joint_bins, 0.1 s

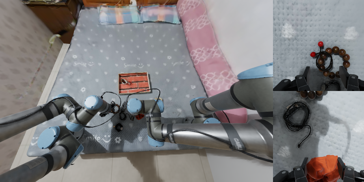R joints 0 -105 -113 -53 91 21, 134 -7 72, 0 0 -100, 93 -37 0, 61. L joints -130 -81 -140 -50 89 -88, 163 203 71, 1 0 -100, 74 -67 0, 63. Camera 72 -3 766, 35 -4 -94, -5 -100 2

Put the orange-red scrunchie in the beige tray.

108 123 135 125 128 128 61 128 128 128 128 128 128 185
